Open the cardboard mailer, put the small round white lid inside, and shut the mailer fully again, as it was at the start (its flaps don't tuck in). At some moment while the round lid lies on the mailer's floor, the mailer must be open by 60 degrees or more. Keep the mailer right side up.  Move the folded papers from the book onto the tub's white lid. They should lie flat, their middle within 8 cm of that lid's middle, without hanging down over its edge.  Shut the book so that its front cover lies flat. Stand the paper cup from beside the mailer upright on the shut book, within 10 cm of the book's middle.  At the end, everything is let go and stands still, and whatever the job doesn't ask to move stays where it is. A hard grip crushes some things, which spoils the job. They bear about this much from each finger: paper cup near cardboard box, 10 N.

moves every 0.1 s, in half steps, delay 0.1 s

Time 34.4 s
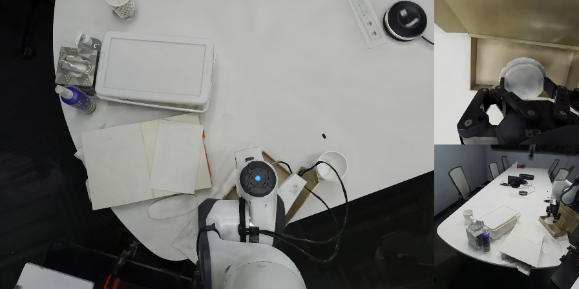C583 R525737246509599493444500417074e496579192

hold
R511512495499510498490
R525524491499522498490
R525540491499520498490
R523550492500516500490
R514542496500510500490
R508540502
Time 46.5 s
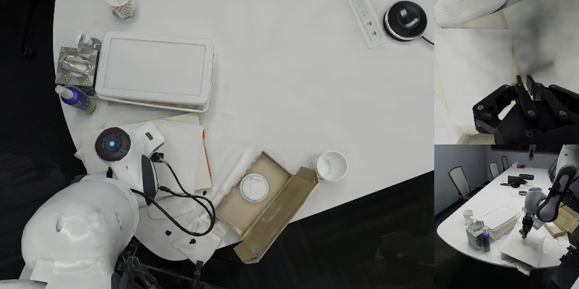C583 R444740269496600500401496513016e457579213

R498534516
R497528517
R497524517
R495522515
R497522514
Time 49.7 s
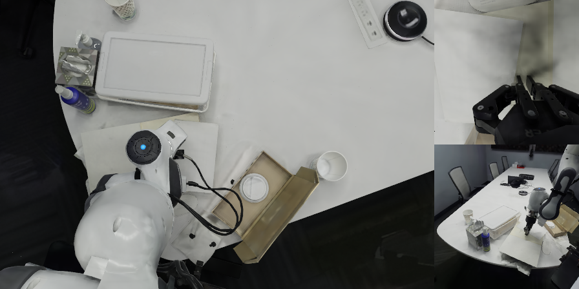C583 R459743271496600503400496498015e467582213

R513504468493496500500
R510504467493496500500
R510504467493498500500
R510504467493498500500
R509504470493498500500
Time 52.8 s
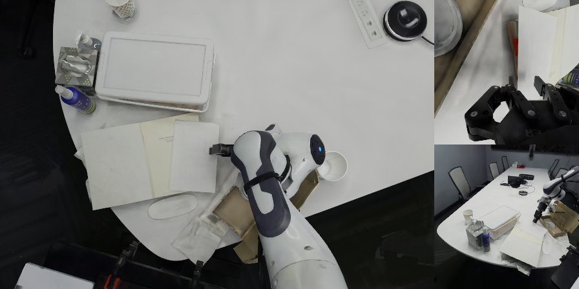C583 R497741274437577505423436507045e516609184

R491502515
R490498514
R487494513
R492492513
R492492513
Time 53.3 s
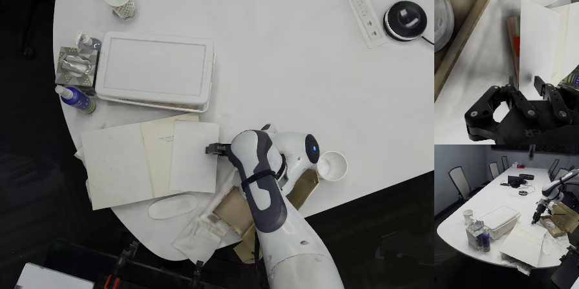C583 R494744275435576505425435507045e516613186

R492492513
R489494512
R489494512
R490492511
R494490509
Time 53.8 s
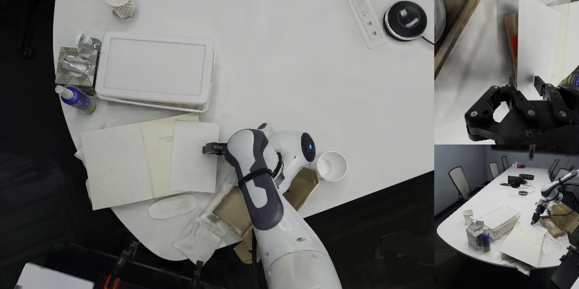C583 R492745275435575504425434506045e515614187

R498488508
R500488507
R500488507
R500488507
R499486506
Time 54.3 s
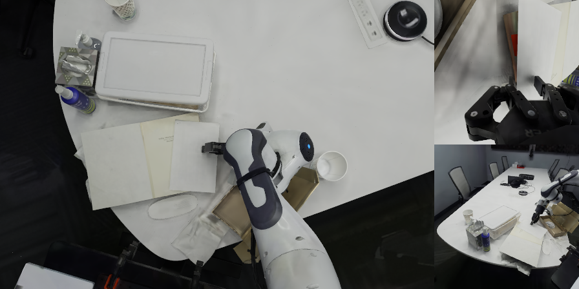C583 R492745276435576505425435506045e515614187

R499486503
R501486502
R502488499
R501490497
R499494496
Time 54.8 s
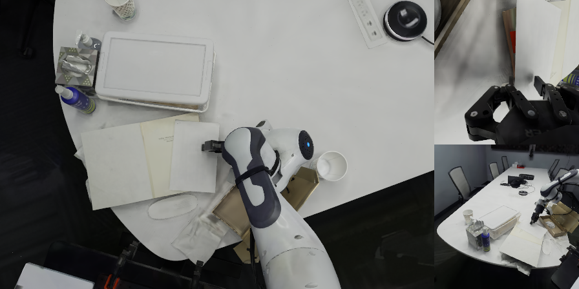C583 R492744277436576505424435505045e515613187

R499498496
R499502496
R501504497
R502504499
hold
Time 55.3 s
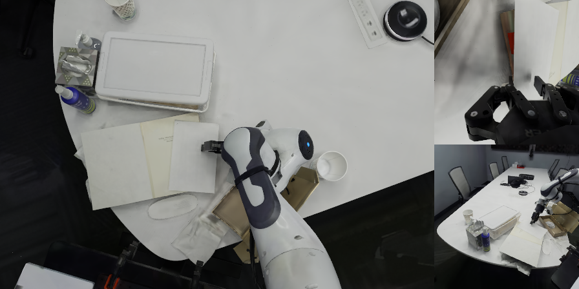C583 R491743276436576504424435506045e515612187

hold
hold
R501500502502500499460
R501500502502500499460
R501500502500500500460
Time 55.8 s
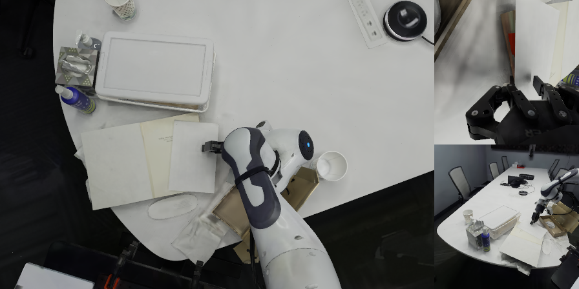C583 R492743276436576504424436506037e515612187

R500500500500500500468
R500500500500500500478
R500502500500500500486
R501514494500498500495
R500516493
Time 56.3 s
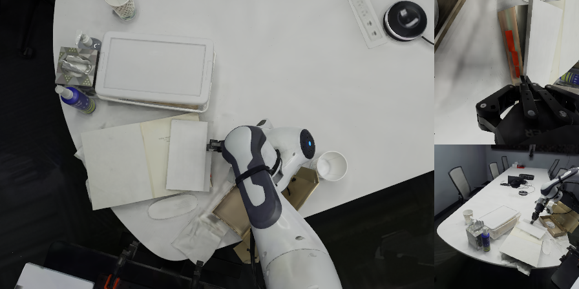C583 R492741277436576505424435506004e514611187

R499514496
R499514496
R499514496
R499514496
R499514496
R499514496
R491494487
R486472478
R474452453
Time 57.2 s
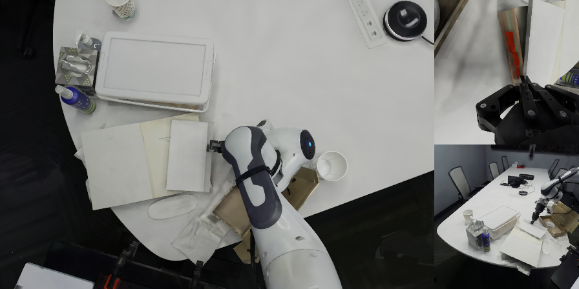C583 R492742276436576505424435506004e515610186

R464430430
R461406423502506499497
R461388423501512497497
R465366439499524498497
R468350454498534497497
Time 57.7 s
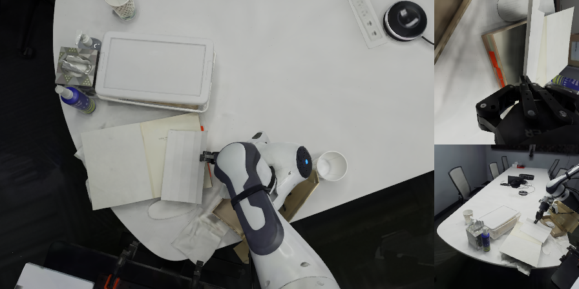C583 R487731268435575508425434509004e516598178

R471342466498540497497
R472340468497542495497
R474352467497540495497
R476366468494538494497
R482396469494530494497
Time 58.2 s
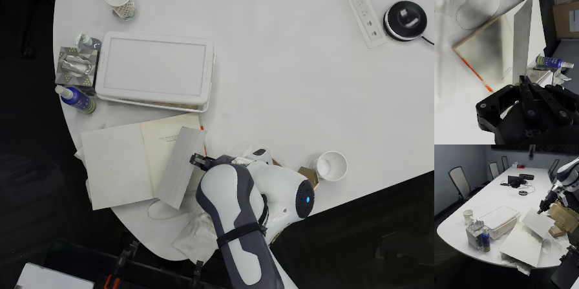C583 R482702265439574528432433530004e510576162

R485420474494522494497
R491452479497512495497
R494472487497506495497
R497484495
R498486501
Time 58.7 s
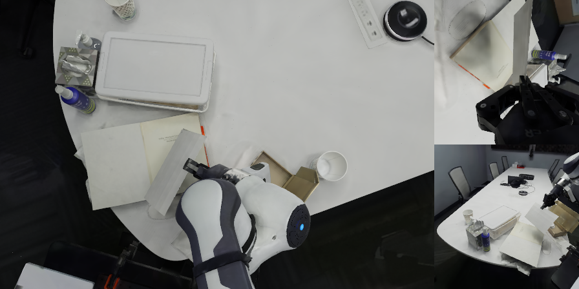C583 R480694261443576531434435537004e503565156

R498484504
R499484506
R498486504
R498490501
R500494500
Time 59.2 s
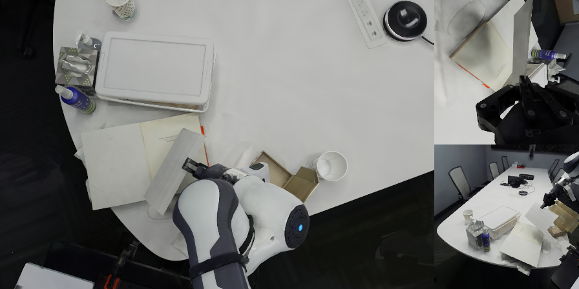C583 R480692262444576531434436538004e502564156

hold
hold
hold
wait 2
R493500522501510502497
R488500544501518502497
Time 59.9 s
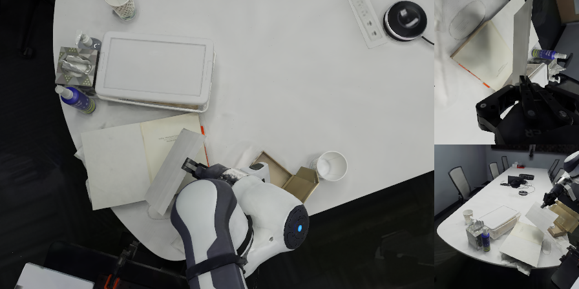C583 R480692262444577531433436538004e501563156

R479498571501530502497
R471500591501536502497
R468500586501532502497
R467502588501534502497
R470504593502538503497
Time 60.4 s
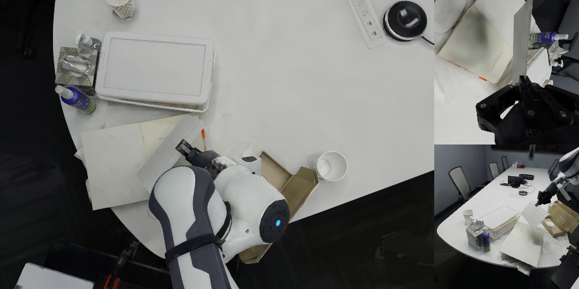C583 R477691273452578541441437551004e500564162

R478506584502534503497
R477506589502536503497
R480508597501540504497
R485510586501534504497
R481510591501536504497
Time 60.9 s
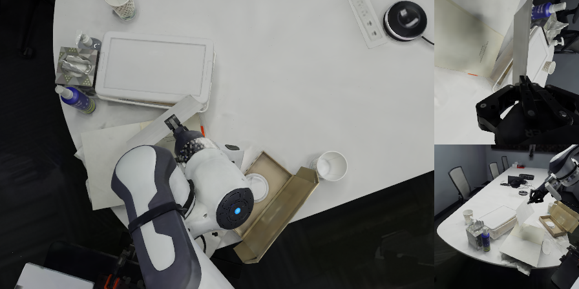C583 R472689287464578551454438563004e497565171

R482510597502540503497
R485512586502536503497
R479514592502536503497
R480516597501540504497
R485518586501534504497
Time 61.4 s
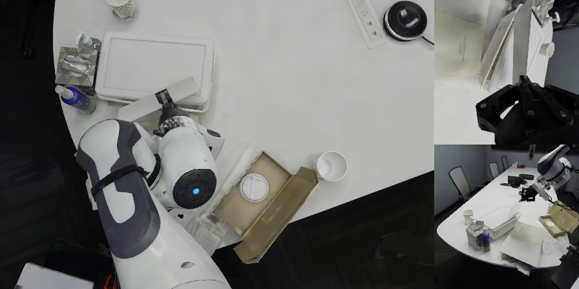C583 R468688301477578558470437572004e491568184

R482518593499536503497
R482518597501540502497
R489518589500534500497
R483516595500536500497
R485516598500538500497
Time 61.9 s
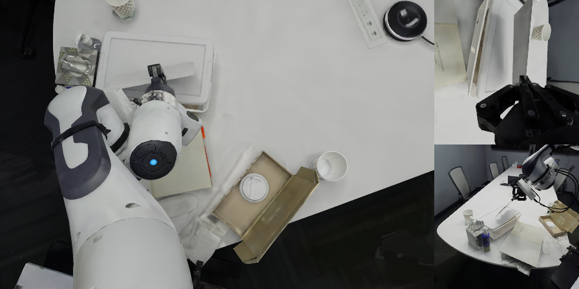C583 R464688315490578562488437577004e478570198

R490512590501536497497
R487522583501532497497
R485536572501528497497
R491560544502518499497
R498584518502510499497
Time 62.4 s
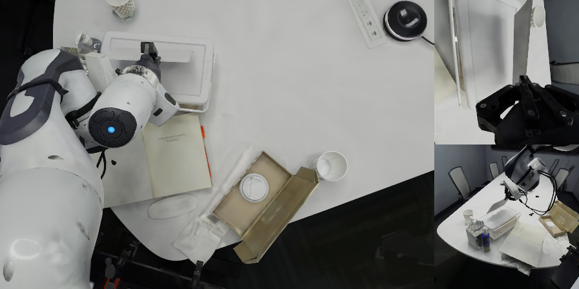C583 R460689328503578563505437578004e458573209

R511602491
R519608474e573576531
R513606465e564570525
R501596461
R489572472
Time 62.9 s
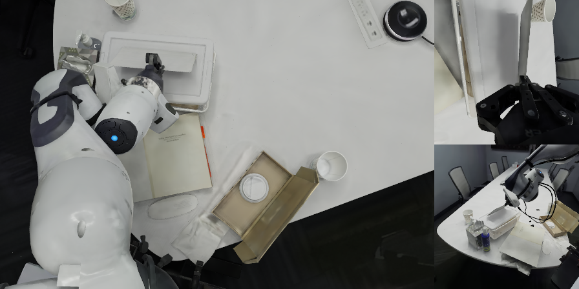C583 R461702325506578563508437577004e464582214

R487564480
R488556486
R491556489e504536517
R493552490e498530516
R495552489
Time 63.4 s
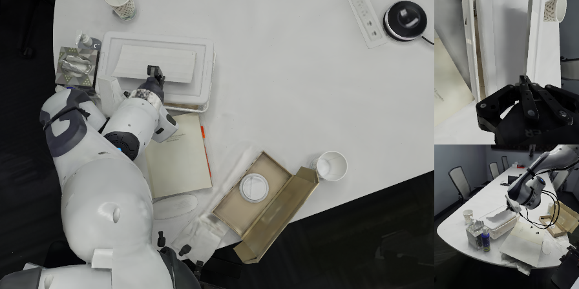C583 R460709321506577563509437577004e468587215

R496548491
R495546492
R493548493
R493548493
R496548493e485526517
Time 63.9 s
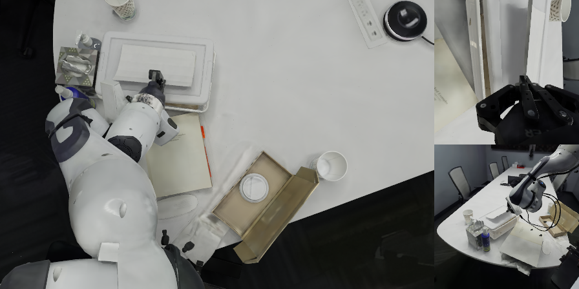C583 R460713320505577563509437577004e469589216

R497542495e484522515
R497536495
R492532495
R492528495
R493526497
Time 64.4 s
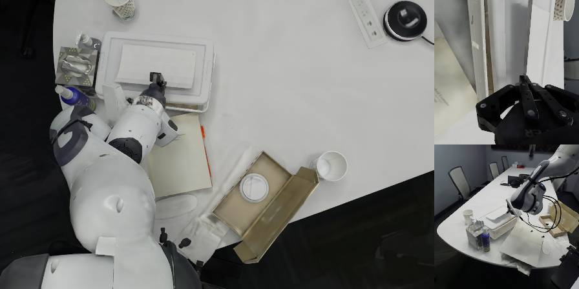C583 R460716320506577563509437577004e468591217

R496520498
R501510502
R502502503
R502498506
R502498506
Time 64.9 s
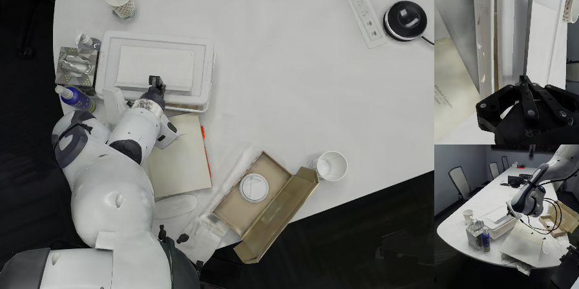C583 R459719319506578563507437577004e467592218

R502498506
hold
hold
hold
hold
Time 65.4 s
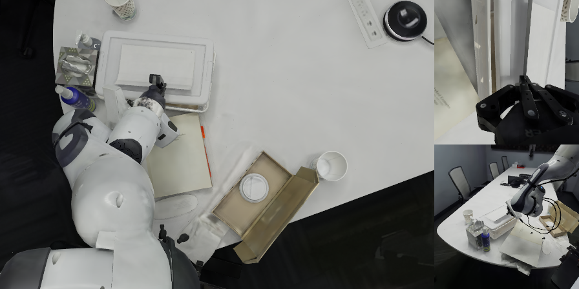C583 R460718319506577563507437577004e467592218

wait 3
R499496503498500501529
R500492507498500501529
R500494507497500499526
R501496504497500499517
R499492479497500499507
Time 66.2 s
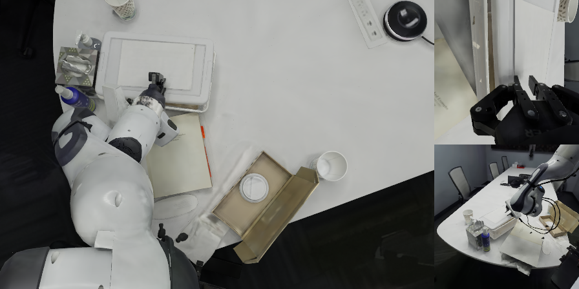C583 R460718321506577563507436577028e467592218

R498488456
R495482429491498501500
R490474411484498501500
R483464397468494502500e439382451
R478458386456492502500e387358440
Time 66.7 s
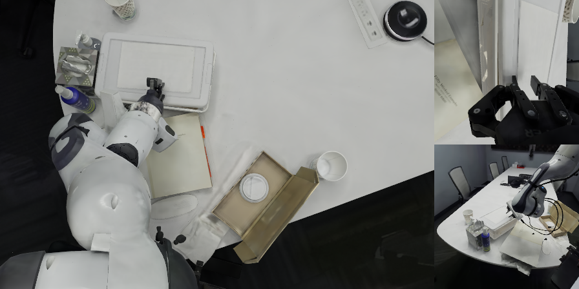C583 R458718315506579561507439579032e464589217

R474452388451490501500
R478448407461494502500
R476448413463498502500
R483462423472500504500
R481470409465500501500
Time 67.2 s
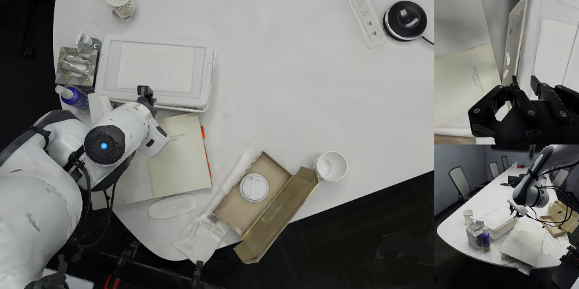C583 R454713303503592540502460592032e442573210

R473476396460500500500
R475478404464500500500
R461482404469500496500
R453488402471498493500
R444494396472498490500
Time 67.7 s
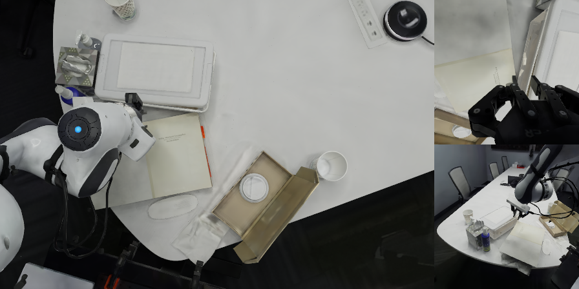C583 R448710292506597522498478598032e424567201

R458494413478500493500
R452498419485500488500
R450502420488500486500
R441506417491500482500
R456510429490500485500
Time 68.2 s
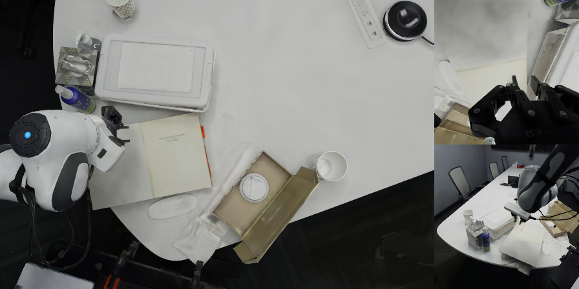C583 R436709282514598515494486599032e412565193

R457514430491500482500
R460518431491500479500
R456518429491500475500
R468516440491500479500
R465518439493500478500
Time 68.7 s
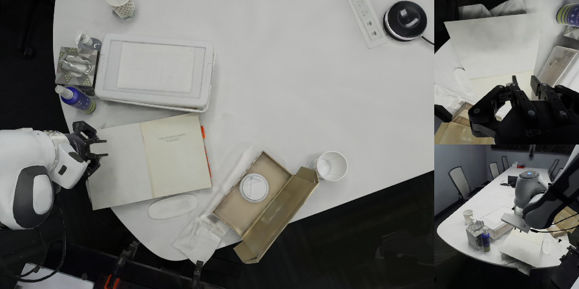C583 R421709272524596514489489599032e399567182

R467518438494500476500
R462518434492500474500
R476514444493502478500
R471514448494502476500
R469514449492502474500
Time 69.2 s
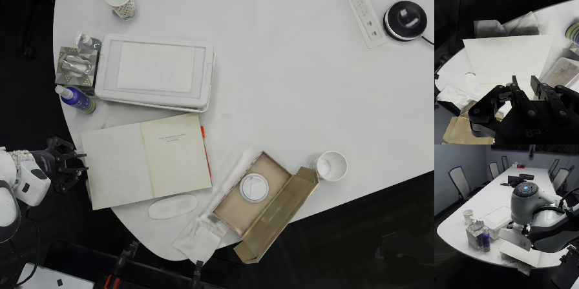C583 R408712263536592514484492598032e386572170

R461514447493500471500
R473512458495502477500
R471520459495502474500
R472528461496502472500
R464534459495500470500
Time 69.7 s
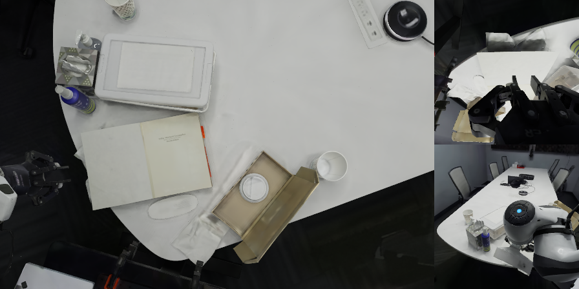C583 R397713256545588513481495598032e379578161

R466556470496500472500
R471576478497502473500
R491574489497504478500
R506582506497504481500
R514588515496506483500
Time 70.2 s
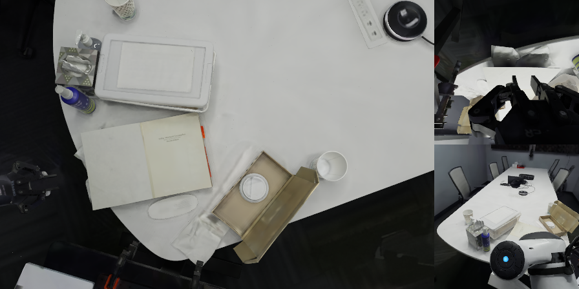C583 R386722251556582515478497597032e371590156

R517580515494506487500
R519578514493508490500
R518572512493508493500
R514564507494508494500
R514556503494508494500
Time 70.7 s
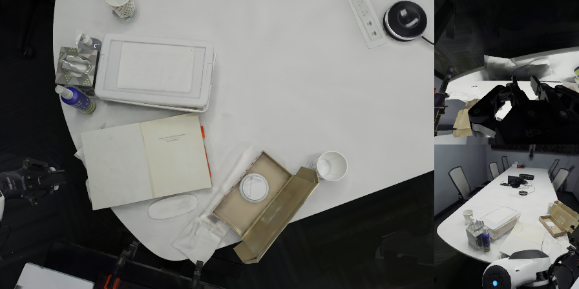C583 R385735255560578517477497597032e367603160

R514546500494510494500
R515540497495510496500
R516534495493510497500
R517532494493510497500
R518530491493510497500
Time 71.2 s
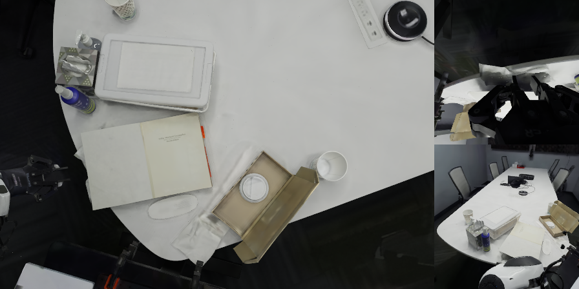C583 R385742257562577517477497597032e366610162

R518530491493510497500
R518530491493508497500
R518524491492508498500
R520520490493510500500e507502529
R521514489493510500500
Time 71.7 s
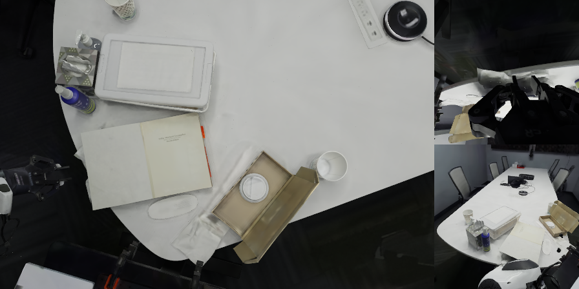C583 R384745258562576518476497597032e366613164

R521510489493510500500
R521508489493508500500
R520508487493508500500
R516506487494508499500
R511500491494506499500
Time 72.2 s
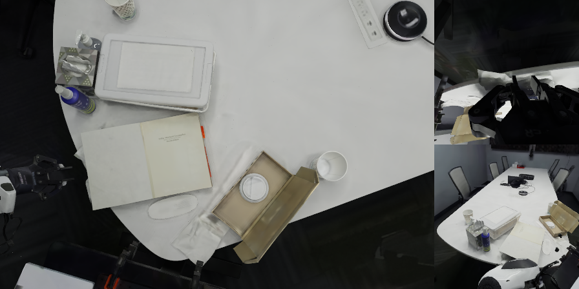C583 R386747257563577515479498598032e367613165

R503496493
R498494494
R497494495
R497496495
R499496496
